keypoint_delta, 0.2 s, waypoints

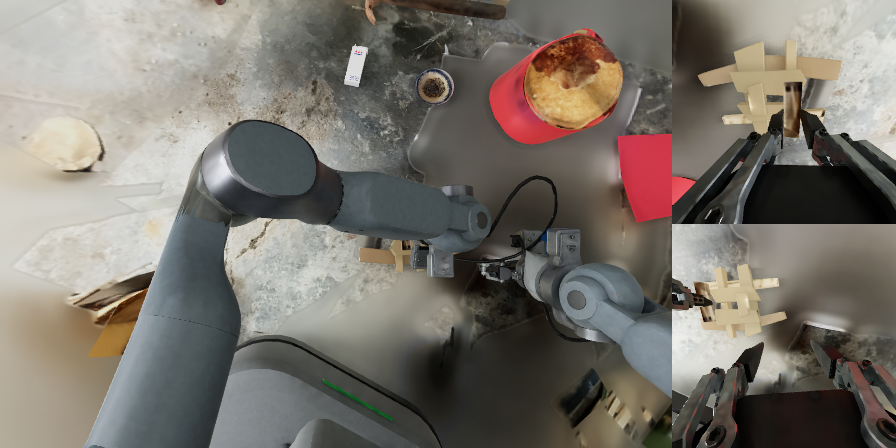R 343 838 -42, -9 99 10, 100 9 2, 69. L 166 907 24, -8 100 -3, -100 -8 -1, 22. Camera 1011, 0 100 5, 100 0 0

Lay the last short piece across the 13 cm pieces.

R500500500496499500505500500 L498501501521501500477497500
